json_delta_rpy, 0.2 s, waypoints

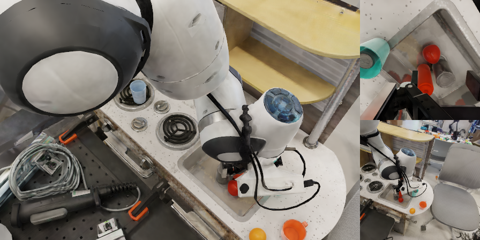R 556 -205 80, 4 9 -99, -79 61 3, 67. Camera 181 -373 856, 39 42 -82, 73 -68 0

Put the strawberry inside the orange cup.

{"arm": {"position": {"x": 1.2, "y": 9.8, "z": -1.7}, "rotation": {"roll": -1.4, "pitch": -0.5, "yaw": 4.2}}}
